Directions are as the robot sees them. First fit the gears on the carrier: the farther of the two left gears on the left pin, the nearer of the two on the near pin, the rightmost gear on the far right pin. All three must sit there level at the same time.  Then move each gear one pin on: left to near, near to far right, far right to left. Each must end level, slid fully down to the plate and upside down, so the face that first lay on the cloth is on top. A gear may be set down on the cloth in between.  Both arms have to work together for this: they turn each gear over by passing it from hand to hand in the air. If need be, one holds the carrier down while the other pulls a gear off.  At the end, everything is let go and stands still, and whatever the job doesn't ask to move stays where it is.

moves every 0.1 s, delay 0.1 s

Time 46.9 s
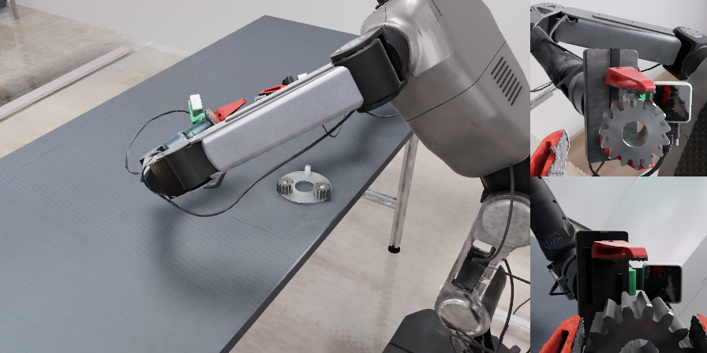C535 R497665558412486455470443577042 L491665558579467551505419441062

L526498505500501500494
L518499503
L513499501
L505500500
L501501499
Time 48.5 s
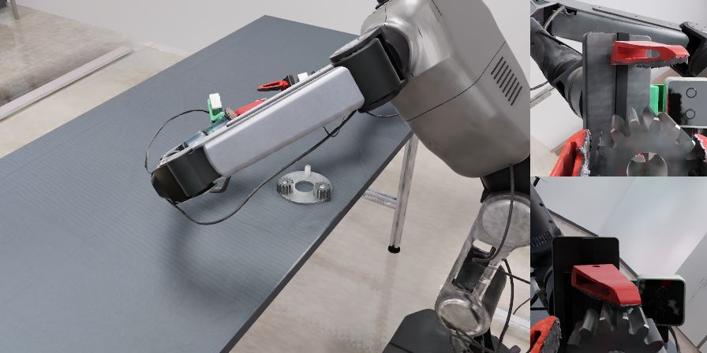C535 R497664558412485455471443577062 L499666560579468552505419442042

R500502500 L499496501
L500496501
R507500501 L494498499
R514499503 L487500497
R526502505500501496500 L485508487498507509490
R535507506501502493500 L487514478496513517490
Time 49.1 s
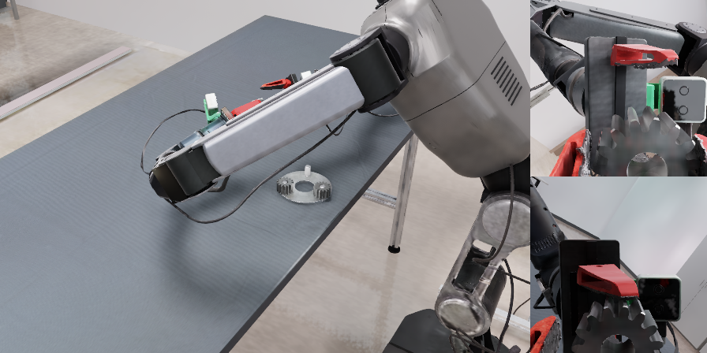C535 R502663558412485455470443576062 L496667557582471549505418442042

R535525496502505478500 L494517471495518527490
R532542486505507465500 L499518468495520532490
R531543475507500462500 L501517465496519535490
R529536471509494463500 L498518463497517537490
R524531476514488467500 L497518462500514538490
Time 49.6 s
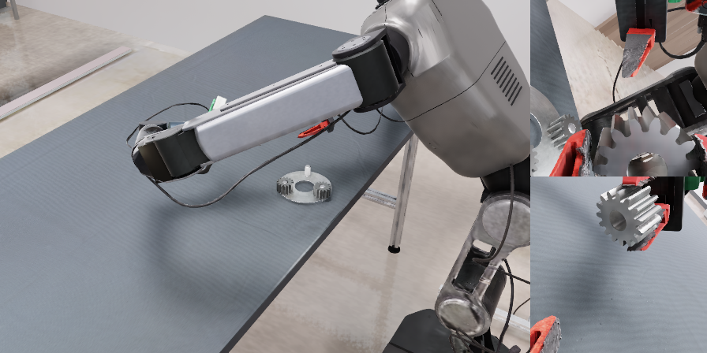C535 R518683554417540461445456571062 L497678540596524517529422444042

R519525477516482471500 L497518462502511539490
R516523481516479473500 L498519461505508539490
R514523483516476475500 L498519460508507539490
R512522486516474478500 L498519460510505538490
R512522486515473478500 L498519460513503536490
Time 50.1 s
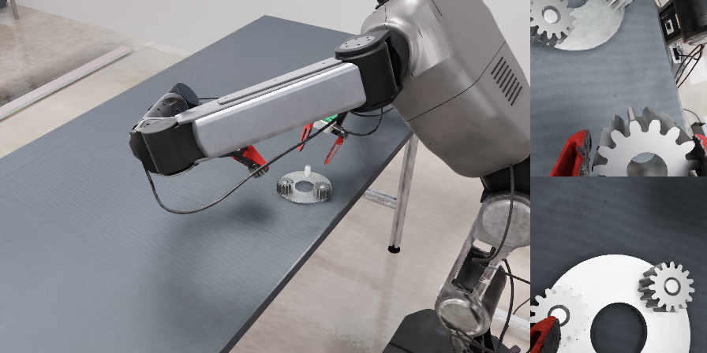C535 R530697545466583456407478531062 L498689522560579507560460431042

R510518487512476482500 L499516465513501530490
R507515489509479486500 L502515468512499524490
R506511492506486490500 L503512477509499515490
R503507495505491493500 L504509482505499509490
R501503497503495497500 L502506490502499504490
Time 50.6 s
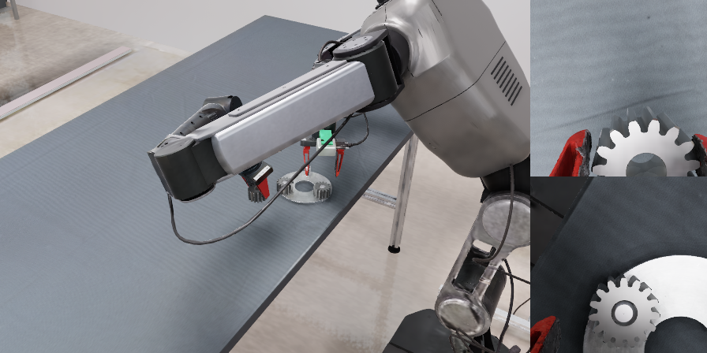C535 R535705540500594465400499497062 L497695510526594521567498425042

R498500499 L503503496
hold
hold
hold
hold
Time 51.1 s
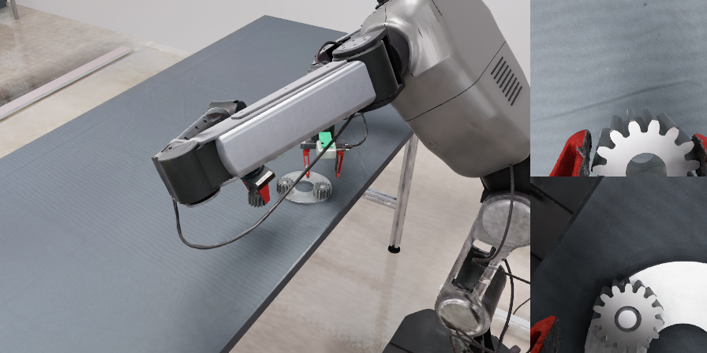C535 R534705540501594465400500496062 L498695509525594522567499426042

hold
hold
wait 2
R501512500
R502523500
R505529499499501499494
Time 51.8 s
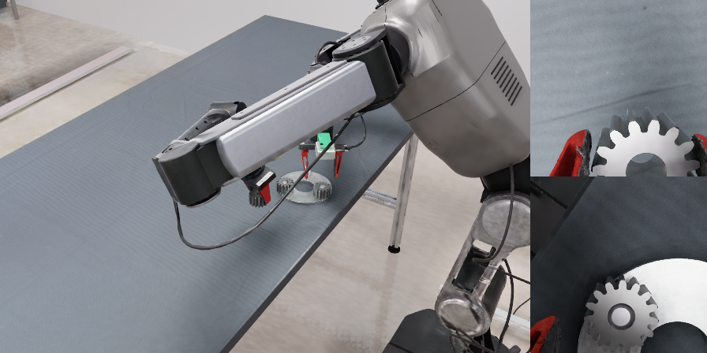C535 R533708540500594466400498494062 L498696509526594522567499426042

R506528500499501498494
R503521501
R502514500
R502507500
R503503500
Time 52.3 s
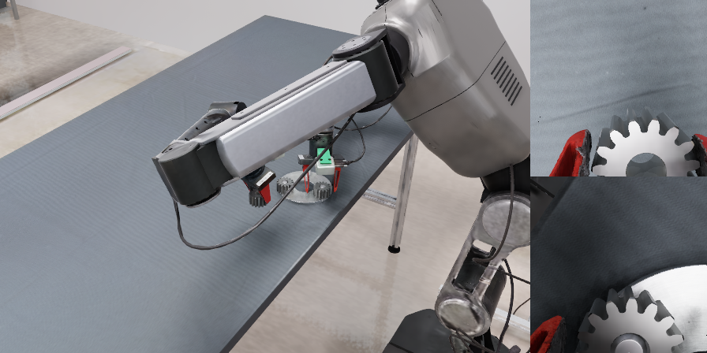C535 R534716540502594466400500495057 L498696509526594522567499426042

R502501500500501500470
R502501500500501500470
R501501500500501500482
R500501500499501500486
R501501500500501500486
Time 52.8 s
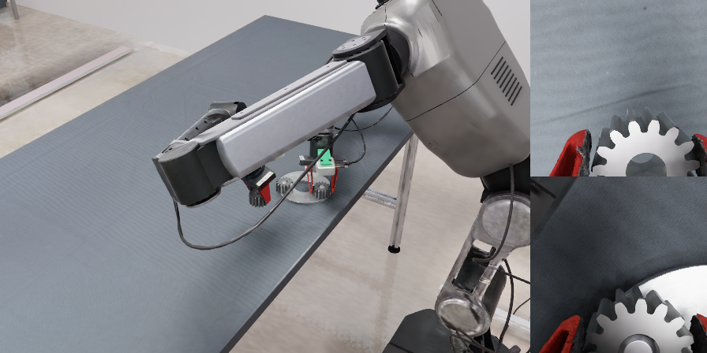C535 R535716540502594466400500495042 L498696509526594522567499426042

R501501500500500500486
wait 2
R501498500
R501495500
R500489500
R500484499
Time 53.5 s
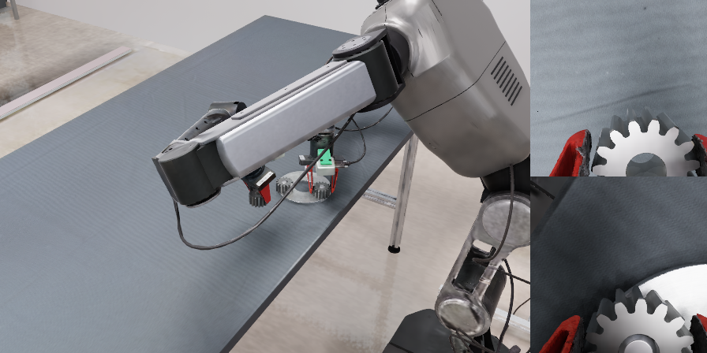C535 R535716540502594466400500497042 L498696509526594522567499426042

R499478500
R498476499
R499472501 L509502506
R499469503 L518505511
R505473524 L537509521
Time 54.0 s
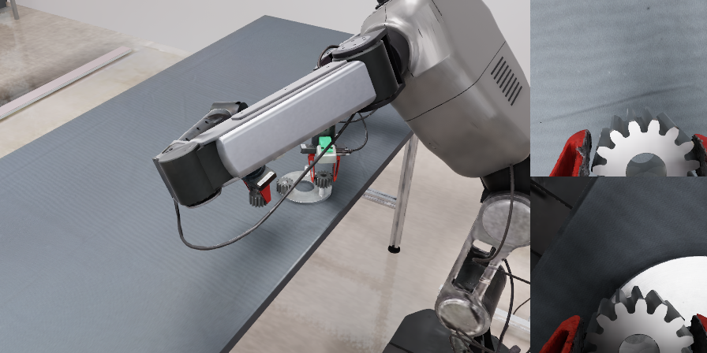C535 R536706541502594466400502497042 L500696510524594523569500428042

R510479544 L551513529
R515487561 L562514534502504498490
R514490565 L565515535502505497490
R515490563 L558513536501505497490
R515490563 L550511537501504497490
